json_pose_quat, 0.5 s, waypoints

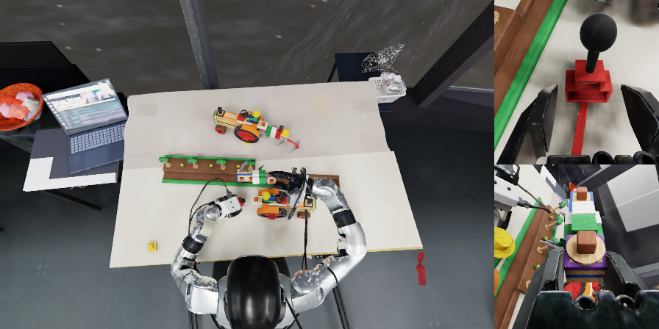R 336 -68 252, 29 94 -17, 53 -1 85, 31. L 308 56 27, 37 -62 -69, -92 -31 -23, 55. Camera 77 4 1031, 37 1 -93, -3 -100 -2
{"right": {"position": [0.336, -0.068, 0.252], "rotation": [0.076, -0.313, -0.698, -0.639], "gripper": 0.031}, "left": {"position": [0.308, 0.056, 0.027], "rotation": [0.137, 0.720, -0.572, 0.369], "gripper": 0.055}}

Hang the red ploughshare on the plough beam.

{"right": {"gripper": 0.017}, "left": {"position": [0.312, 0.051, 0.023], "rotation": [0.134, 0.715, -0.576, 0.372], "gripper": 0.024}}
